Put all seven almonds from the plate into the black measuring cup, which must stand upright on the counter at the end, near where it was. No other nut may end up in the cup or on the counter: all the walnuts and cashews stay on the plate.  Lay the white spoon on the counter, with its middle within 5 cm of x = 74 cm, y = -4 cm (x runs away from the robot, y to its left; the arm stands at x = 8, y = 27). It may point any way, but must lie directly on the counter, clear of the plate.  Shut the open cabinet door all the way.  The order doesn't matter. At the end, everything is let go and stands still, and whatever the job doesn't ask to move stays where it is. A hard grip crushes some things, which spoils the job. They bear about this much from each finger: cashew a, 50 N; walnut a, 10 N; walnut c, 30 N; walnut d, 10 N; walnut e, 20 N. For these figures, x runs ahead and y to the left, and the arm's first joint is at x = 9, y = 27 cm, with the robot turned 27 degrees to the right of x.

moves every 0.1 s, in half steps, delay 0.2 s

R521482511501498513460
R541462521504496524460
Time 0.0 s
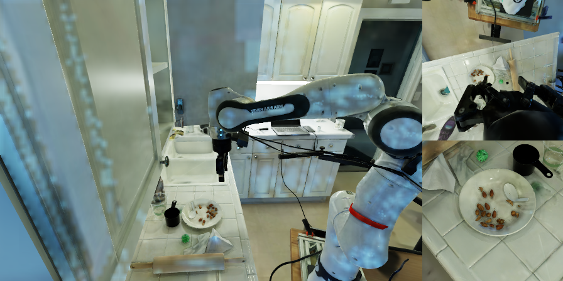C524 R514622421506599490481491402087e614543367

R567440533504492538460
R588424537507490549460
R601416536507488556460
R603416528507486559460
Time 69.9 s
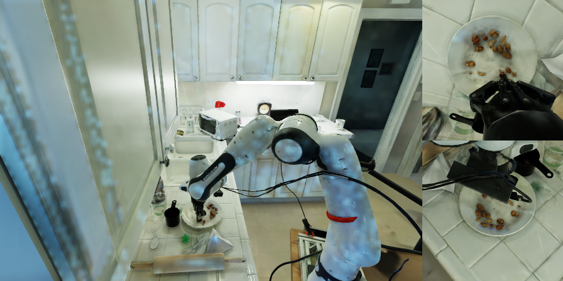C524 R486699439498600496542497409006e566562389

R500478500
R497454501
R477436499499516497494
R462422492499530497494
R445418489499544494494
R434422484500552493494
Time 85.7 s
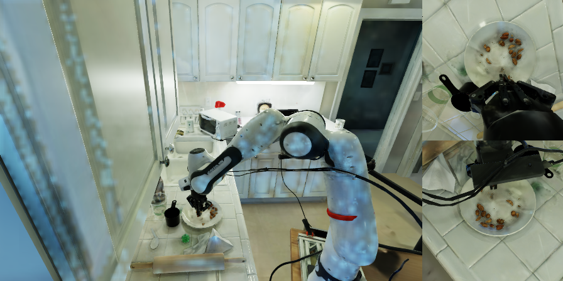C524 R485689440500600498585499448007e570559389

R454468490497562498493
R450472492497562498493
R450474492497562498493
R450474492498562496493
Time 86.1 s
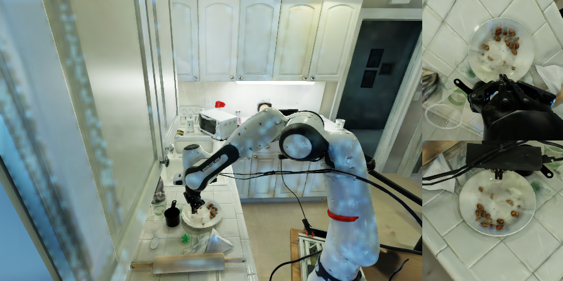C524 R479684439499600499568500426007e569559387

R449476491498564496493
R446478492498564496493
R446482492498562496493
R446486492498562496493
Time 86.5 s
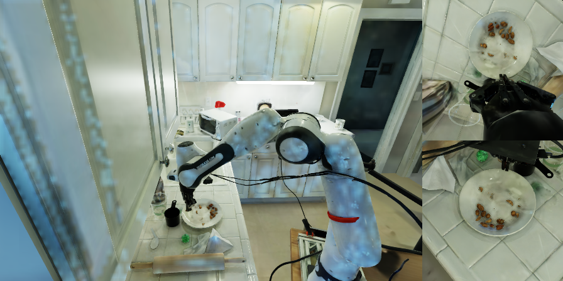C524 R473681439499600499547500412007e566561387

R443490492497562498493
R443494492498562499493
R442496491499562497493
R442496491498562496493
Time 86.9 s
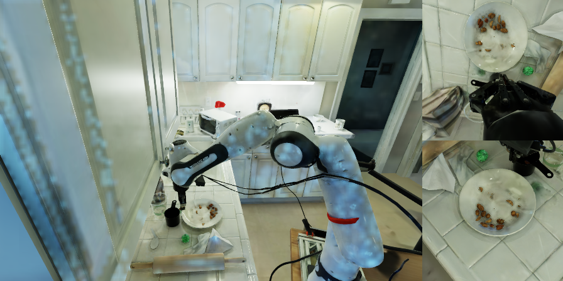C524 R465679439498600500517500401007e562564386

R444500491498562496493
R446502492498562496493
R457516494498546496493
R467526493498530496493
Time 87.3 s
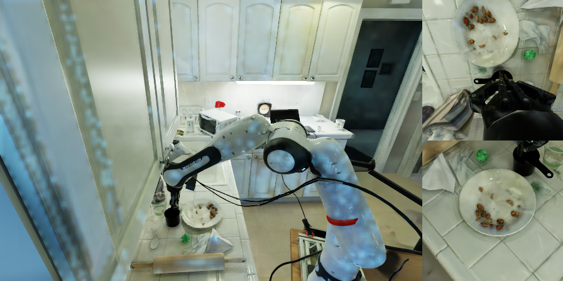C524 R458679438499600500489500401007e557568386

R481538493498518496493
R490540494498512496493
R493536493498510499493
R492522495500508500493
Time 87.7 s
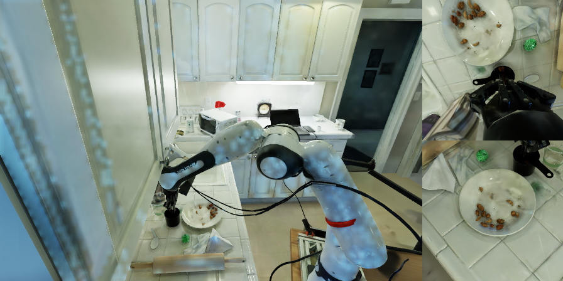C524 R455684438500600500480500402007e553572386

R490516494501508503493
R490512494501508503493
R493512493501508503493
R494516491501508503493
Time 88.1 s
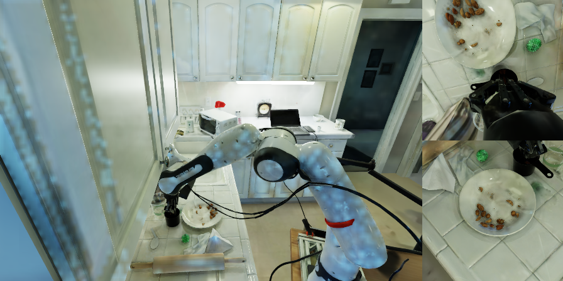C524 R455688438501600500479500402007e552574387

R496516491499508502493
R498518489499508502493
R498514489499508502493
R496508491501508503493
